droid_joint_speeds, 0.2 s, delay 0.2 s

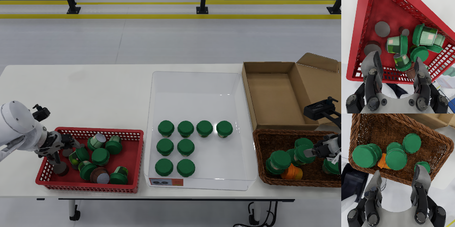R joints 13 -18 -23 -95 0 3 54, 467 -383 151, 32 11 -94, 36 -93 1, 67. L joints 18 -31 -9 -79 -23 35 -50, 488 353 92, 23 -18 -96, 42 -87 26, 67. Camera 153 18 773, 57 2 -82, 1 -100 -2

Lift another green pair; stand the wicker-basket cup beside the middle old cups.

[-0.13, -0.14, -0.03, 0.16, 0.02, -0.01, -0.16, 0.45, 0.12, -0.11, -0.01, 0.08, -0.01, -0.01, 0.22, 0.43]
